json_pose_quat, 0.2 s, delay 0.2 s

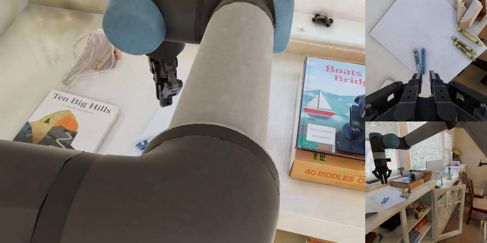R 724 196 149, -1 0 -100, -82 -58 1, 14. Camera 151 -2 750, 64 18 -74, 27 -96 0
{"arm": {"position": [0.724, 0.196, 0.149], "rotation": [0.001, 0.889, -0.459, -0.003], "gripper": 0.014}}

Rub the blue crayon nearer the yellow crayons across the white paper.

{"arm": {"position": [0.736, 0.192, 0.066]}}
